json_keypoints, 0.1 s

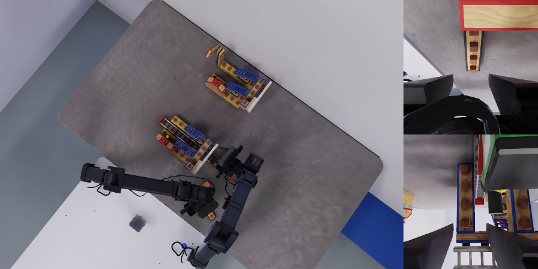R 414 -95 121, 3 86 -50, -100 4 1, 45. L 191 -191 80, -15 -52 -84, 96 -29 1, 48. Camera 296 -116 1526, 10 9 -99, 61 -79 -1
{"right": {"points": [410.7, -198.8, 181.5, 446.6, -96.6, 120.5, 382.0, -93.8, 121.4]}, "left": {"points": [208.7, -129.2, 180.9, 223.3, -201.1, 80.0, 158.0, -181.3, 79.6]}}

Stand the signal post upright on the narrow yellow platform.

{"right": {"points": [410.6, -198.9, 181.5, 446.7, -96.7, 120.6, 382.0, -93.9, 121.4]}, "left": {"points": [208.9, -134.4, 168.6, 223.7, -204.0, 66.0, 157.9, -184.1, 66.1]}}
